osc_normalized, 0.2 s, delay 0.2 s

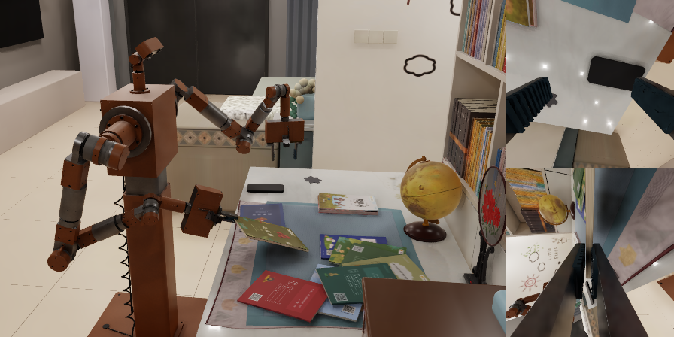R 337 -133 114, 83 42 -37, -33 -16 -93, 6. L 468 411 153, 1 0 -100, -97 -26 -1, 88. Base. Head 0 52. Camera 602 -1717 877, -12 93 -34, 99 12 0

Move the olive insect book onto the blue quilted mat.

[-0.011, 0.008, -0.002, -0.004, 0.000, 0.009, 1.00, 0.000, 0.000, 0.000, 0.000, 0.000, 0.000, -0.99, 0.000, 0.000, 0.000, 0.000, 0.000]
